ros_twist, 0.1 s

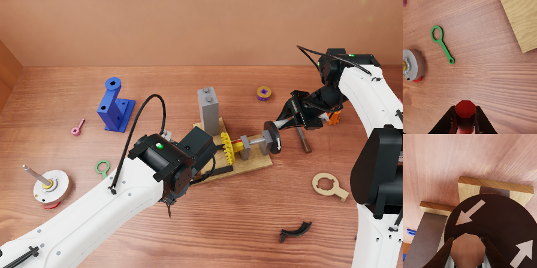R 454 -153 109, -2 58 -82, -94 -28 -18, 21. L 253 179 177, 27 48 -83, -17 -83 -53, 13. Camera 54 8 754, 49 8 -87, 5 -100 -6

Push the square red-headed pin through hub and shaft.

right_twist: {linear: {x: 0.000, y: 0.000, z: 0.000}, angular: {x: 0.00, y: 0.00, z: 0.00}}
right_gripper: {position: 0.000}
left_twist: {linear: {x: 0.096, y: -0.137, z: 0.103}, angular: {x: -0.04, y: -0.68, z: 0.04}}
left_gripper: {position: 0.000}
